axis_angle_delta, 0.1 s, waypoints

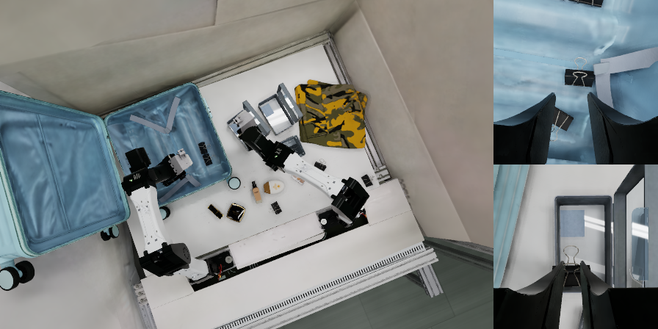R 462 -41 113, 72 22 -66, 29 -96 0, 19. L 430 278 113, 14 -46 -87, -98 -17 -6, 39. Camera 278 28 1061, 7 -3 -100, -36 -93 0

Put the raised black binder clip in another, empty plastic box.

right position: 0.0 0.0 -0.3; rotation: -0.76 0.36 -0.54 1.0; gripper: 0.5
left position: -0.8 -0.6 -0.1; rotation: -0.15 0.61 -0.78 3.2; gripper: 4.0
